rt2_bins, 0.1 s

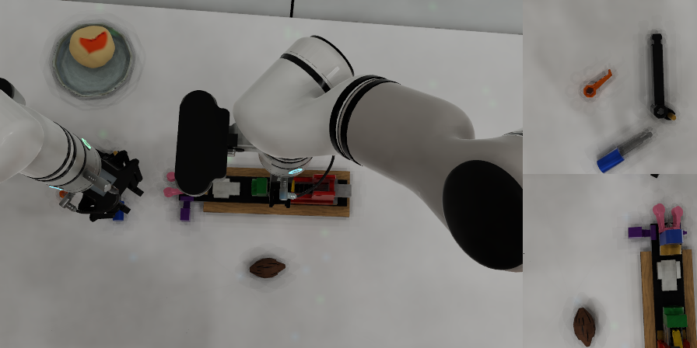R 327 6 95, -1 2 -100, 100 0 -1, 18. L 299 197 59, -7 -21 -98, 84 -54 6, 21. Camera 159 19 910, 21 1 -98, 5 -100 0

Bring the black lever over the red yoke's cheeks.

0 128 128 128 128 128 128 180 129 128 128 130 127 129 173
